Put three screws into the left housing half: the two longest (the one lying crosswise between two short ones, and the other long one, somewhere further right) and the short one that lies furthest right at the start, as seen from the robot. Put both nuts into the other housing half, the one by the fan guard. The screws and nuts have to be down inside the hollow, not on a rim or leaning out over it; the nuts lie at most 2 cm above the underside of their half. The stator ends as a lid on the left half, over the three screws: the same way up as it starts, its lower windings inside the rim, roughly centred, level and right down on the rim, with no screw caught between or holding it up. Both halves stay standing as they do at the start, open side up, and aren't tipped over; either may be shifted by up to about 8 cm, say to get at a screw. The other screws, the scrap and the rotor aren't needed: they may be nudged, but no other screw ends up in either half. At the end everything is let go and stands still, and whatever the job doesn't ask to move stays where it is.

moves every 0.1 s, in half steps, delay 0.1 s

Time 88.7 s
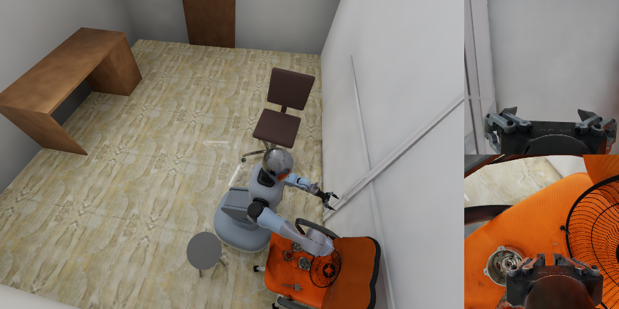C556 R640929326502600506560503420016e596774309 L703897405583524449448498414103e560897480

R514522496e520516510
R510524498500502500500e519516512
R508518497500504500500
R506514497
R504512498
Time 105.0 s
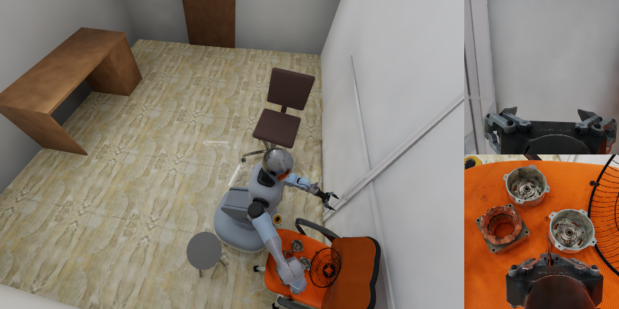C556 R616943304527589537589491456004e566788281 L703897405583524449448498414103e560897480

hold
hold
hold
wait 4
R494480492499502501498
R488460484500506503498
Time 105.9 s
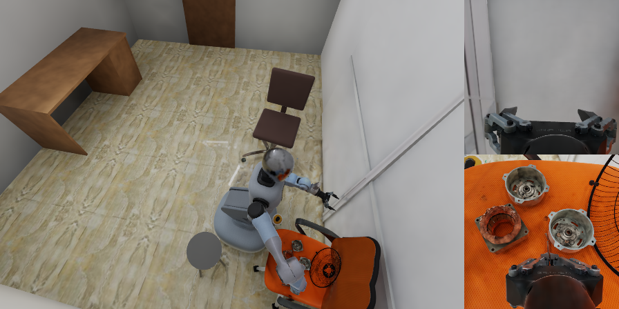C556 R616943303527589537589491456003e566788281 L703897405583524449448498414103e560897480

R487432494500518506498
R485416505499526507498
R496430540500520506498e444444511
R503454562500518506498e462466509
R508462575502516504498
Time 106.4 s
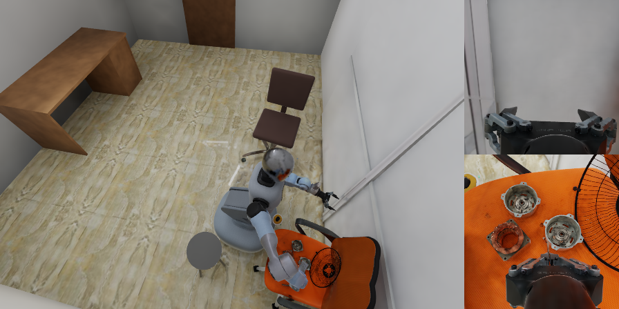C556 R613928302528591531581495442003e555775284 L703897405583524449448498414103e560897480

R504474549501508501498
R505480551502508504498
R510480558500516506498
R515474576500514503498
R504486552500508503498e494498500
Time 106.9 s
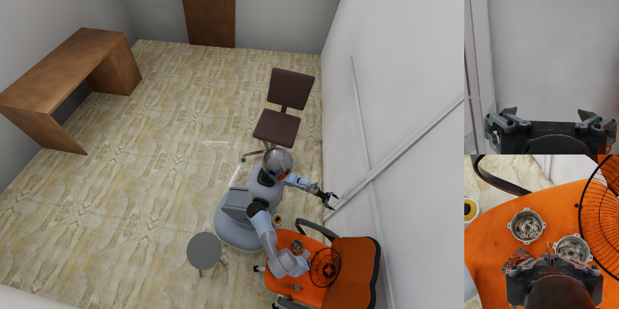C556 R616921318528592527571499430003e554770286 L703897405583524449448498414103e560897480

R507496552502510504498e503510494
R514502556500516506498
R510502566500512506498
R503502541500506503498
R501516523500504503498
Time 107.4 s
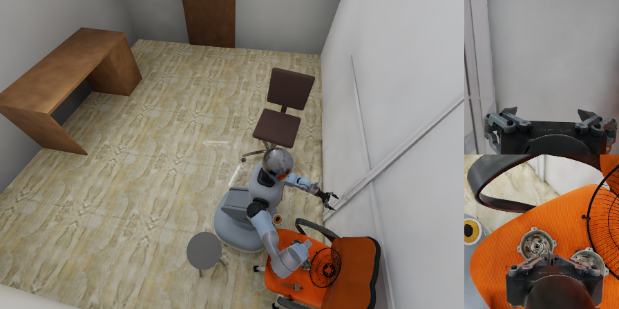C556 R619920331528593524563501422003e558772286 L703897405583524449448498414103e560897480

R505526513500506503498
R505526510e518528492
R506522505500504500498e512524492
R506518505
R502510504
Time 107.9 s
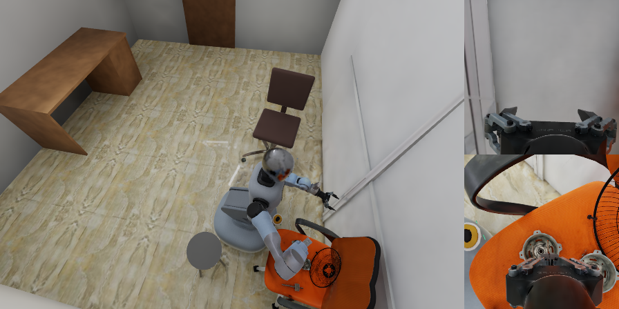C556 R621925335527593523560502420003e563776285 L703897405583524449448498414103e560897480

R501506501
R504508501
R504512501
R504512501
R503512500
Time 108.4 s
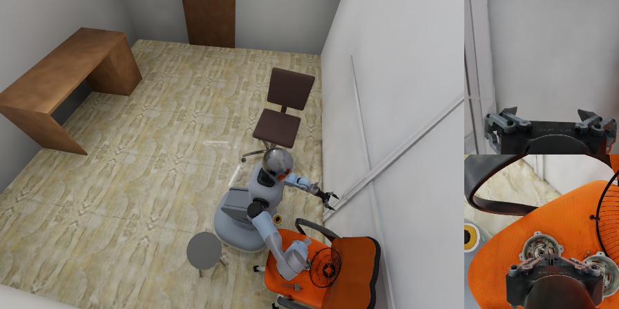C556 R621927336527593523559502420003e565778285 L703897405583524449448498414103e560897480

R503506500
hold
hold
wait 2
R500514500
R500524500
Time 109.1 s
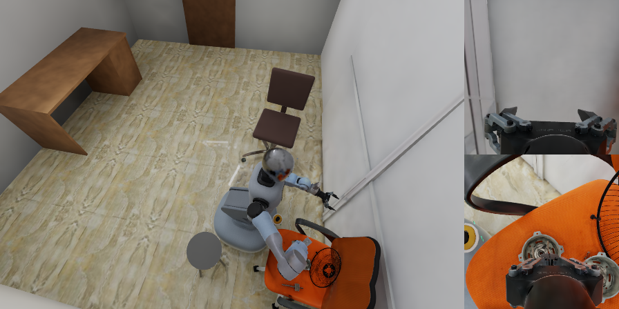C556 R622929336528593523559502420003e567779285 L703897405583524449448498414103e560897480

R500524500
R503518500
R501516499
R500514500
R500512500
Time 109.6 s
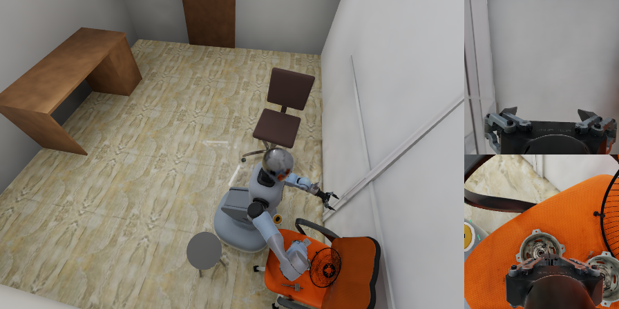C556 R622934336528593523559502419003e570783285 L703897405583524449448498414103e560897480

R501510501
R500510500
R500512500
R500508500499500501514
R500502500499500501508
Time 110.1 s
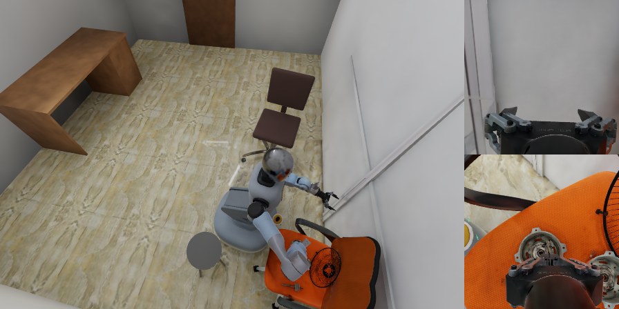C556 R622937336527594523559502419004e572785285 L703897405583524449448498414103e560897480

R500500500500500500505
R499500499
hold
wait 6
R497488497499504501500
R494478495499508504500
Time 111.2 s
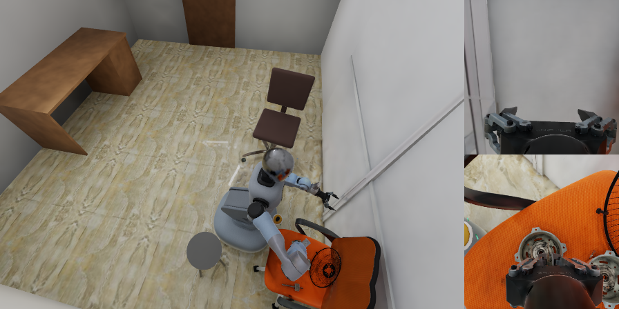C556 R622937336527594522559502419011e572785285 L703897405583524449448498414103e560897480

R483470490495516512500
R471466484492526517500
R465466482492528517540
R459468479492526517540
R455472475491526519540
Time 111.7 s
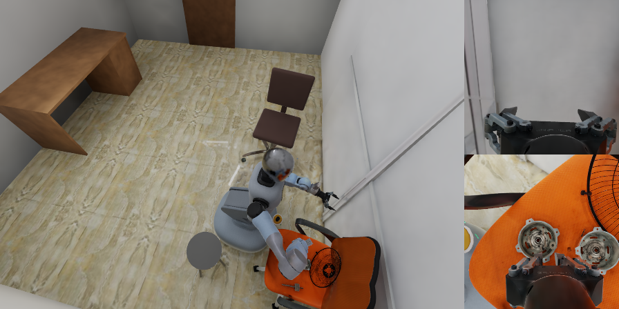C556 R615929331518598512540503408032e567778286 L703897405583524449448498414103e560897480

R458476478492526517540
R474486487495516512535
R477490490495512509521e515472522
R474490487495516512507e523466529
R475490486495516512500
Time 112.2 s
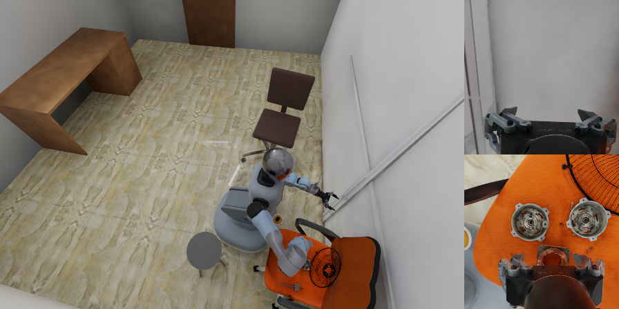C556 R607925327508600504523502403087e566772289 L703897405583524449448498414103e560897480

R484494488496510507500
R487498491496506504500
R487500491496506504500e520480523
R486500495499504504500e522478526
R487500494499504504500
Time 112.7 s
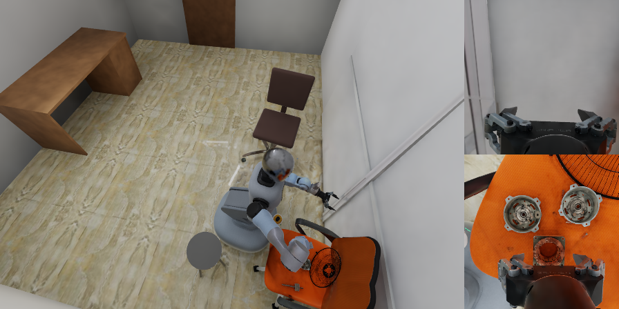C556 R602923324501600500513500401088e569768293 L703897405583524449448498414103e560897480

R490500496
R496504499
R497510500e520498513
R497512500e525496514
R497506497
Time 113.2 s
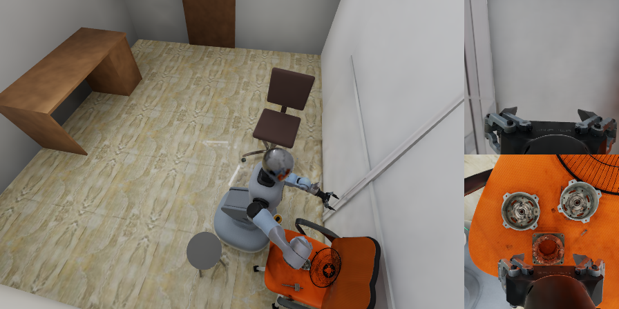C556 R601924323500600500511500401088e572766295 L703897405583524449448498414103e560897480

hold
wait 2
R501520501
R503536503
R500526503
R501522501
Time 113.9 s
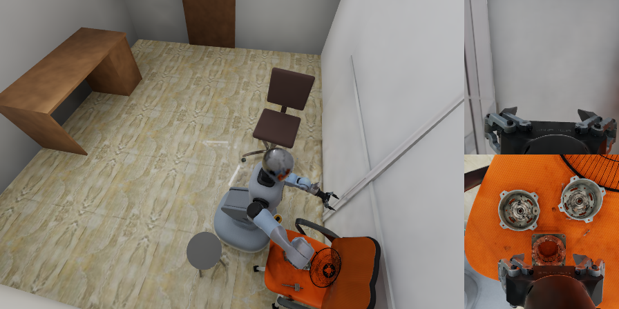C556 R601929323499600500511500401088e576769296 L703897405583524449448498414103e560897480

R503524500
R500524500
R503520500
R503516500
R501508499
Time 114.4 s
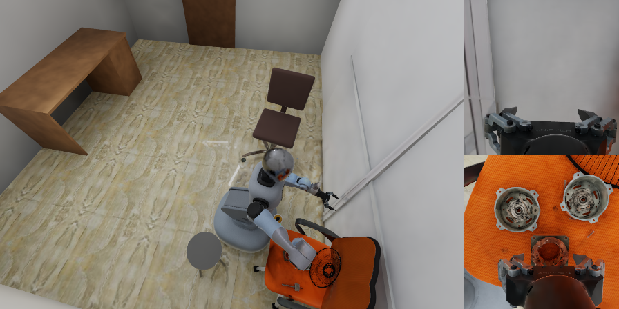C556 R601934323499600500511500401088e580774295 L703897405583524449448498414103e560897480

R501508499
R503510500
R501512501
R501512501
R501508499
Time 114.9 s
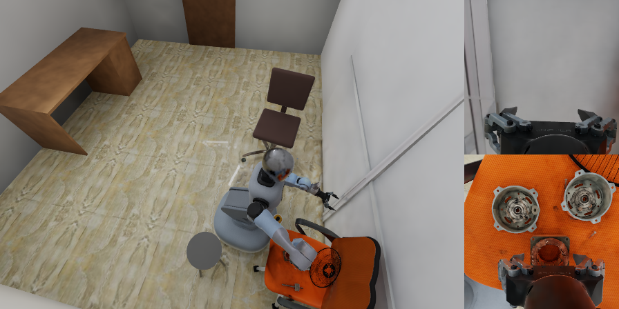C556 R601937323499600500511500401088e581776295 L703897405583524449448498414103e560897480

R503504500500500500460
R503500500500500500460
R501500501500500500460
R500500503500500500460
R500500503500500500460
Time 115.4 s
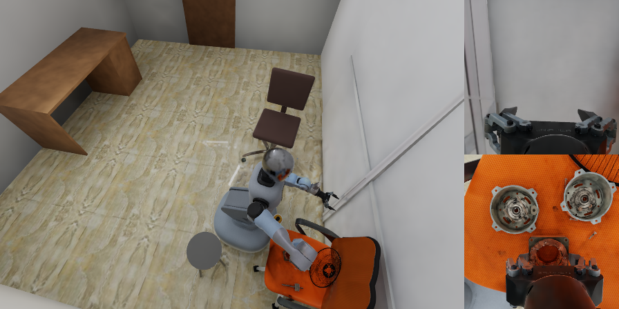C556 R601937323499600500511500401070e581776294 L703897405583524449448498414103e560897480

R500500503500500500460
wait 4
R501480501501496499490
R501460501501492499490
R504432501501484499490
R506414503503476497490
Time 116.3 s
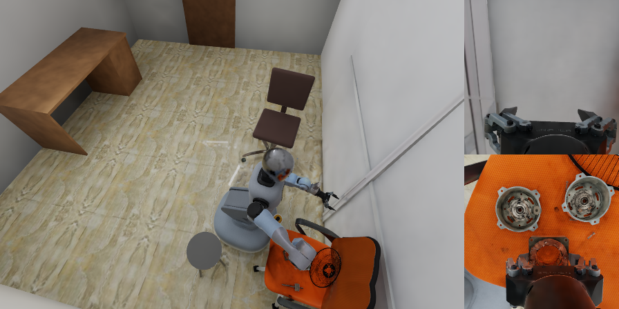C556 R601932324499600500515500401070e579773295 L703897405583524449448498414103e560897480

R529432518504478496490
R545458533503480497490
R545472533503482497490
R551490530501484496490
R548504530500484497490e553496543
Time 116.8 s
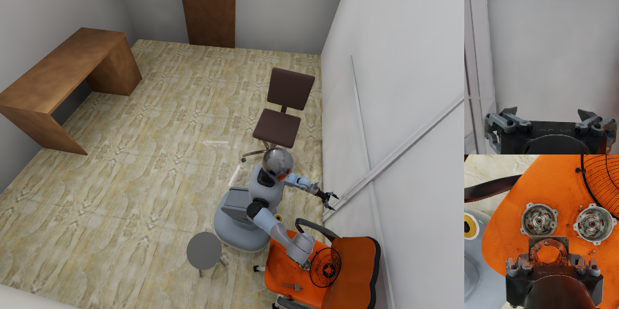C556 R608920330501600504533503406070e576763301 L703897405583524449448498414103e560897480

R543508531501484499490e553496546
R528504514500490497490
R523504510500494497490
R520506513
R523506513500496500490e525502523
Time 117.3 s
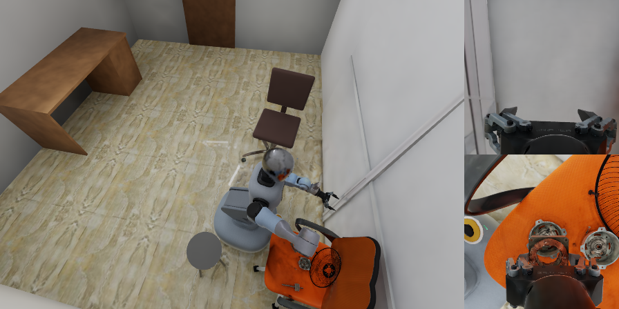C556 R615922337502600505543504410070e585763307 L703897405583524449448498414103e560897480

R520504508500496500490e521500522
R517502505
R511502502500498497490
R507504501
R504508498
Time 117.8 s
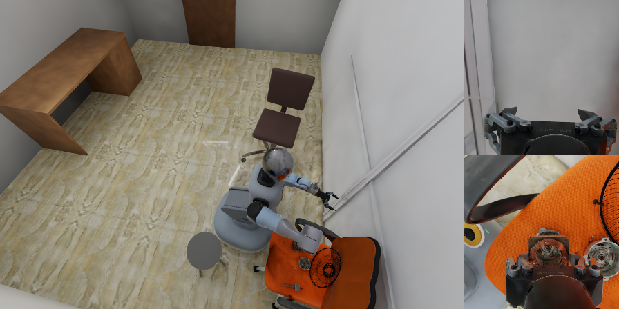C556 R619923339502600505545504411070e589764310 L703897405583524449448498414103e560897480

R506510500
R508510500
R508504497
R506500497
R506498497
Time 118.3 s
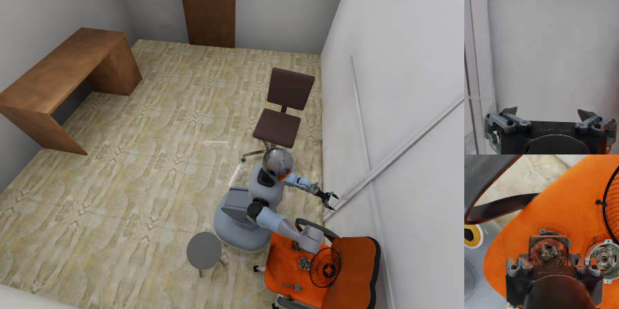C556 R619926340502600505546504411070e591766310 L703897405583524449448498414103e560897480

R506498497
R506498497
R506498497
R506498497
R506498497
R503498497
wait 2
R501504499
R501508499
R501508499
R500510497
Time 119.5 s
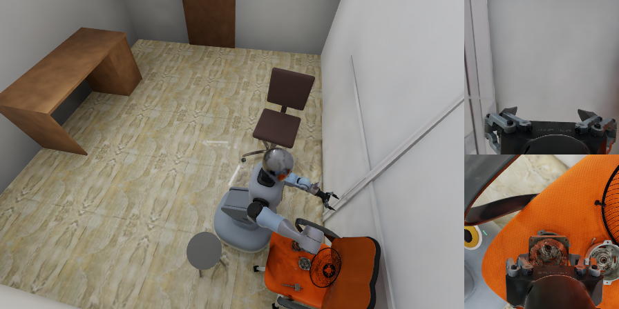C556 R620926339502600505545504411070e591767310 L703897405583524449448498414103e560897480

R500512497
R500510497
R500510497
R501512499
R499508499
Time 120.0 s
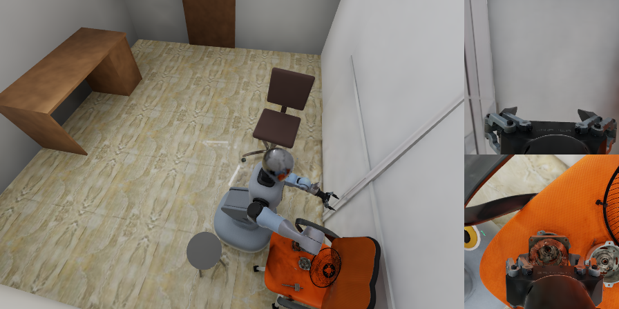C556 R620929339503600505545504411070e593769310 L703897405583524449448498414103e560897480

R499508499e499512489
R501512499e501516487
R500510500
R500506500
R501504499
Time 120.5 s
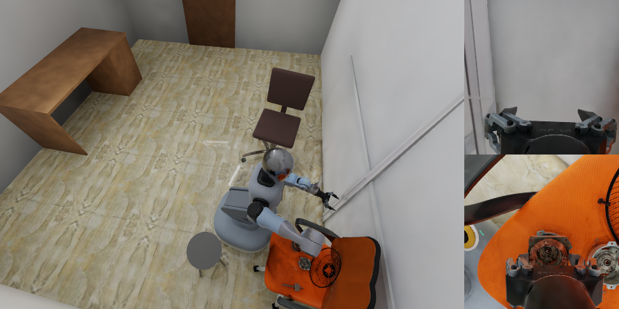C556 R620931339502600505545504411070e593771308 L703897405583524449448498414103e560897480

R500506500
R501506501
R500506500
R500506500
R500508500
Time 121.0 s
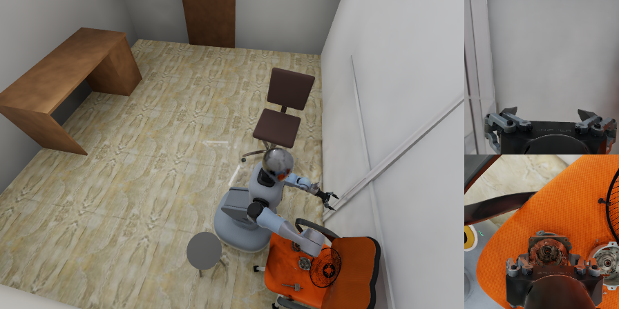C556 R620932339502600505545503411070e594772308 L703897405583524449448498414103e560897480

R500500500
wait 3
R500500500500500500519
R500500500500500500519
R500500500500500500516
R499502499500500500505
hold
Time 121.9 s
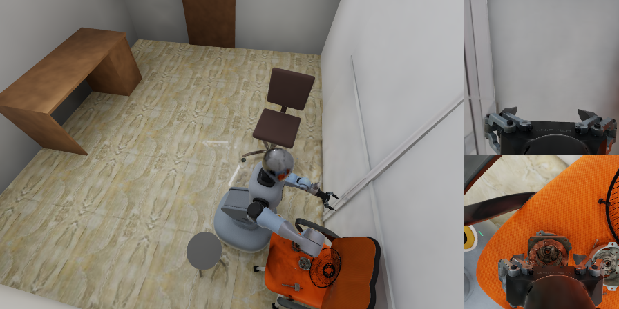C556 R620932339503600505545503411088e593771308 L703897405583524449448498414103e560897480

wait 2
R497478497
R497456497
R493430493
R481416488
R478440483
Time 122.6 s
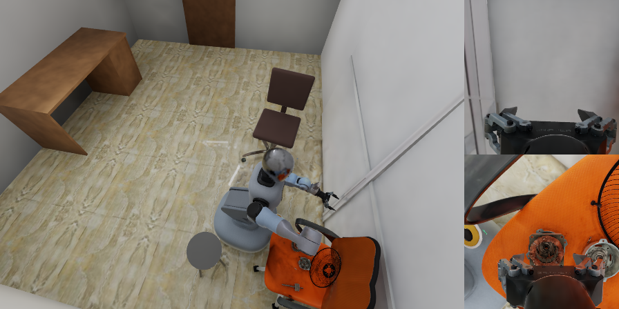C556 R619921338503600505545503411088e588764309 L703897405583524449448498414103e560897480

R475472483
R472488486e490474517
R478490488e497474527
R483492490
R488496495
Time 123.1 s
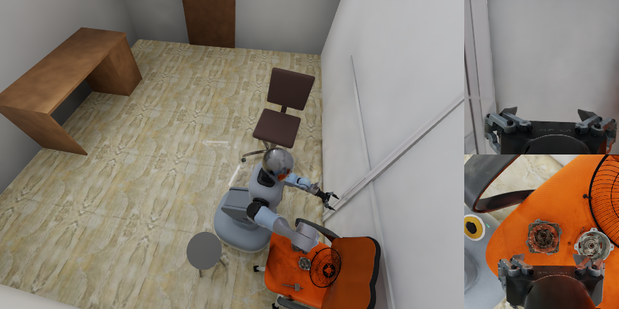C556 R615914334503600505545503411088e580756311 L703897405583524449448498414103e560897480

R490498496
R488498495
R486496495e498490511
R486496495e499488513
R487498494
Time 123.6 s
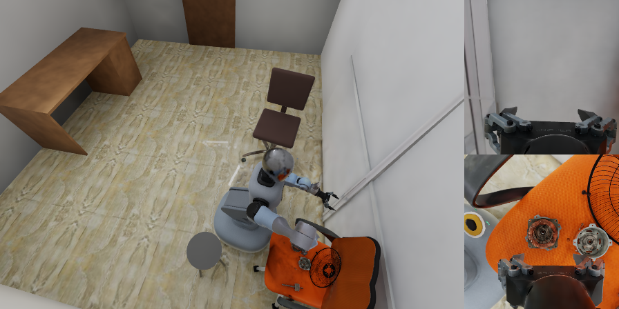C556 R613914332503600505545503411088e579754311 L703897405583524449448498414103e560897480

R491498498
R494500500
R496500502
R496500502
R496500502
R496500502
R496500502
R496500502
hold
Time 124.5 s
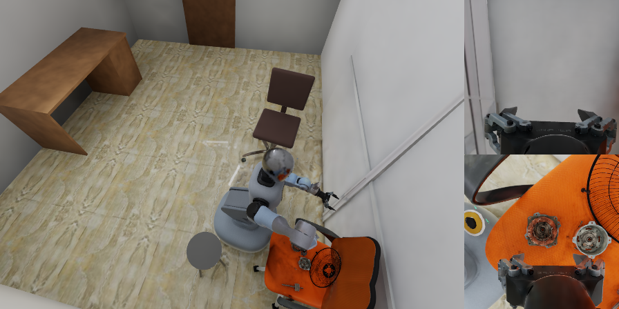C556 R612913331503600505546503411088e578753312 L703897405583524449448498414103e560897480

hold
hold
hold
hold
hold
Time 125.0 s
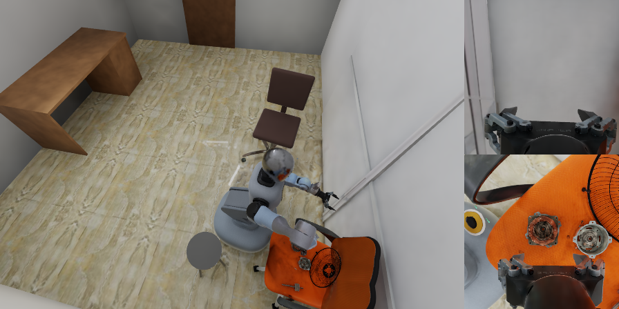C556 R612913332503600505546503411088e578753312 L703897405583524449448498414103e560897480

hold
hold
hold
hold
hold
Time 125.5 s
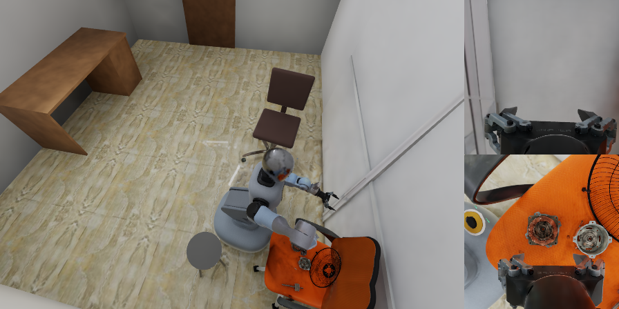C556 R612913332503600505546503411088e578753312 L703897405583524449448498414103e560897480

hold
hold
hold
hold
hold
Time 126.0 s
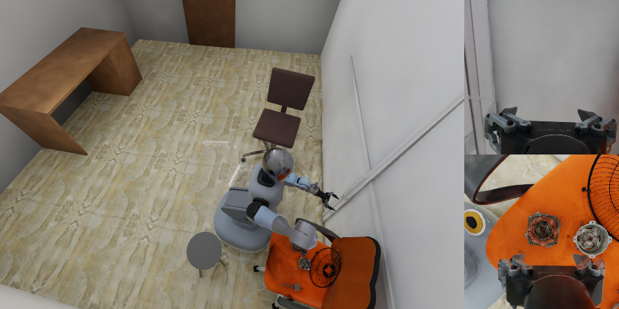C556 R612913332503600505546503411088e578753312 L703897405583524449448498414103e560897480

done
